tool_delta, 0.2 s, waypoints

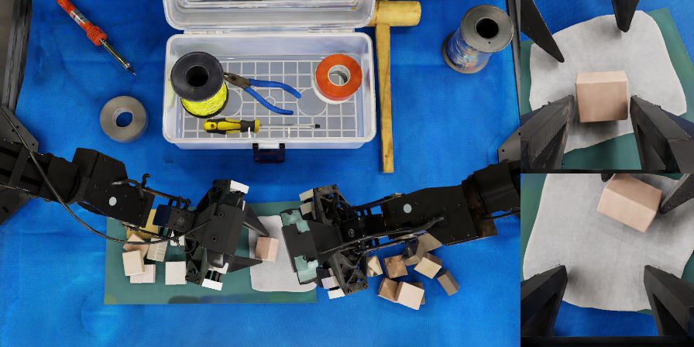R 60 765 37, -51 85 -15, -26 1 96, 52. L -6 755 43, 77 61 -21, -26 -1 -97, 33. Camera 785, -1 98 20, 100 1 0

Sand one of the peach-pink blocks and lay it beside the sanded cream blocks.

R495499501500497500502 L492496498501499501467
